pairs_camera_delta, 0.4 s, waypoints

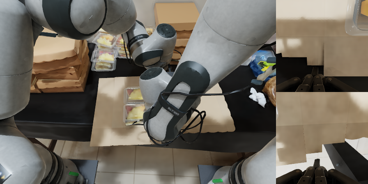R 118 208 715, 23 75 62, 97 -15 -18, 0. L 107 -84 926, 2 38 93, -100 4 1, 0. Camera 724, -3 -59 -81

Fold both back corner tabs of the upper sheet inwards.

R: position x=-3 y=+11 z=+17 rotation rx=-0.9 ry=+0.2 rz=+0.1 grip=+1 | L: position x=+0 y=+2 z=+5 rotation rx=+1.0 ry=+0.1 rz=-0.1
